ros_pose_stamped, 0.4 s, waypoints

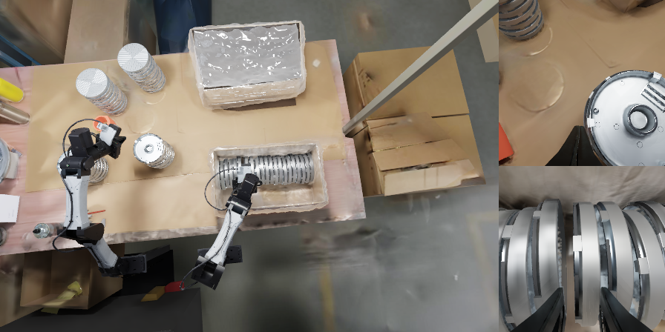R 348 -389 145, 59 -9 -80, -6 -100 6, 29. L 545 106 251, 55 -42 -73, -60 -80 1, 0. Camera 191 -389 1317, 17 -2 -98, -10 -100 0
right_pose: {position: {x: 0.3480, y: -0.3887, z: 0.1454}, orientation: {x: 0.949, y: -0.019, z: 0.313, w: 0.040}}
right_gripper: {position: 0.0287}
left_pose: {position: {x: 0.5451, y: 0.1062, z: 0.2515}, orientation: {x: 0.881, y: -0.293, z: 0.350, w: 0.122}}
left_gripper: {position: 0.0000}

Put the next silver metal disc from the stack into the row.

right_pose: {position: {x: 0.3369, y: -0.3820, z: 0.1432}, orientation: {x: 0.955, y: -0.013, z: 0.297, w: 0.015}}
right_gripper: {position: 0.0282}
left_pose: {position: {x: 0.5454, y: 0.1063, z: 0.2516}, orientation: {x: 0.882, y: -0.293, z: 0.350, w: 0.121}}
left_gripper: {position: 0.0003}
